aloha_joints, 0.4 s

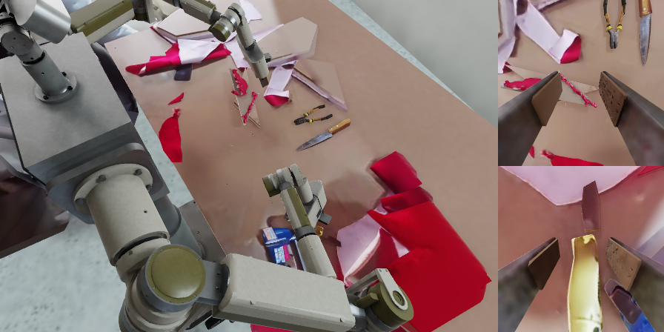R joints -34 56 -102 -139 -95 -46, 444 -344 24, 19 -36 -91, -88 -47 0, 58. L joints 6 61 -96 -68 78 -61, 568 194 195, 30 -5 -95, -15 -99 0, 45. Camera 78 -486 983, 27 42 -86, 84 -54 0
[0.113, 1.073, -1.671, -1.196, 1.368, -1.063, 0.53, -0.596, 0.969, -1.785, -2.434, -1.651, -0.800, 0.69]

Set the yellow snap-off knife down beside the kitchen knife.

[0.116, 1.080, -1.667, -1.191, 1.372, -1.068, 0.52, -0.601, 0.967, -1.788, -2.442, -1.644, -0.798, 0.00]
